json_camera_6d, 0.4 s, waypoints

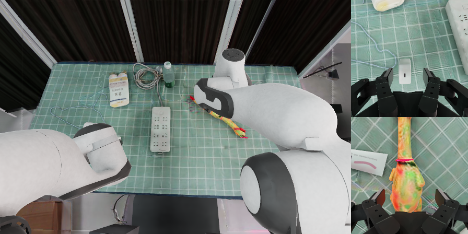R 186 -56 902, 2 43 90, -73 62 -28, 85. L -271 103 825, 10 -3 99, 98 16 -10, 52. Camera 884, -2 -41 -91
{"right": {"position": [0.186, -0.056, 0.902], "rotation": [0.680, 0.657, -0.325, -0.733, 0.619, -0.283], "gripper": 0.085}, "left": {"position": [-0.271, 0.103, 0.825], "rotation": [0.158, -0.987, -0.043, 0.982, 0.162, -0.099], "gripper": 0.052}}

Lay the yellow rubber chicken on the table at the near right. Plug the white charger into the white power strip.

{"right": {"position": [0.185, -0.052, 0.933], "rotation": [0.687, 0.659, -0.307, -0.727, 0.631, -0.270], "gripper": 0.085}, "left": {"position": [-0.274, 0.101, 0.860], "rotation": [0.158, -0.987, -0.035, 0.983, 0.161, -0.087], "gripper": 0.052}}
